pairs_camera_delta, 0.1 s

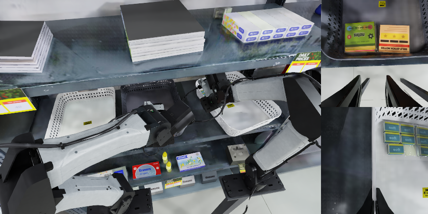R 217 -15 827, -3 13 99, 90 -42 8, 3. L -20 97 635, -11 14 98, 99 -10 12, 33. Camera 662, 0 -67 -74

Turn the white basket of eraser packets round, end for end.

R: position x=-5 y=+23 z=-21 rotation rx=-4.3 ry=-7.5 rz=-11.4 grip=-3 | L: position x=+0 y=+0 z=+0 grip=+1
